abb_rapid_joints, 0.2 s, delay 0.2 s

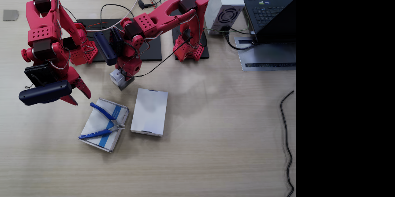R joints -15 -18 15 76 114, 195 -139 104, 28 6 -96, 57 -81 12, 30. L joints 62 7 -3 71 -73, 114 -32 83, 14 -22 -96, 73 68 -5, 29. Camera 347 28 511, -34 2 -94, 3 100 1
T_ROB_R: MoveAbsJ [-14.7,-17.6,14.6,75.8,114.5], vmax, fine, tool0;
T_ROB_R: g_MoveTo 30.2;
T_ROB_L: MoveAbsJ [61.7,6.8,-3.4,71.2,-72.8], vmax, fine, tool0;
T_ROB_L: g_MoveTo 29.1;

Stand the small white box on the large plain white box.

T_ROB_R: g_MoveTo 30.4;
T_ROB_L: MoveAbsJ [61.7,6.0,-3.5,71.4,-72.4], vmax, fine, tool0;
T_ROB_L: g_MoveTo 23.7;
